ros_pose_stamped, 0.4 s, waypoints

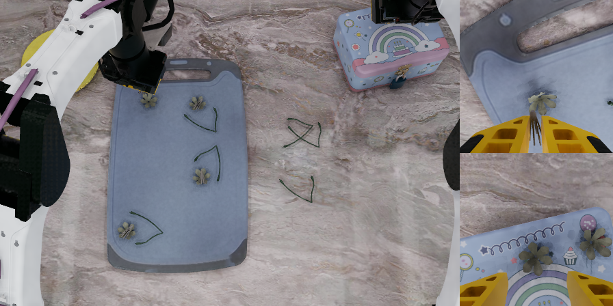R 552 -277 119, 40 1 -91, 5 -100 0, 45. L 440 163 61, 3 -1 -100, -30 -95 0, 8. Camera -1 -10 871, 36 2 -93, 1 -100 -2
right_pose: {position: {x: 0.5517, y: -0.2769, z: 0.1190}, orientation: {x: -0.978, y: -0.023, z: -0.207, w: 0.002}}
right_gripper: {position: 0.0447}
left_pose: {position: {x: 0.4402, y: 0.1630, z: 0.0613}, orientation: {x: 0.988, y: -0.153, z: 0.015, w: 0.001}}
left_gripper: {position: 0.0080}

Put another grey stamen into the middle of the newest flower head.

right_pose: {position: {x: 0.5517, y: -0.2769, z: 0.1190}, orientation: {x: -0.978, y: -0.024, z: -0.206, w: 0.002}}
right_gripper: {position: 0.0448}
left_pose: {position: {x: 0.4313, y: 0.1590, z: 0.0344}, orientation: {x: 0.988, y: -0.153, z: 0.013, w: 0.003}}
left_gripper: {position: 0.0039}
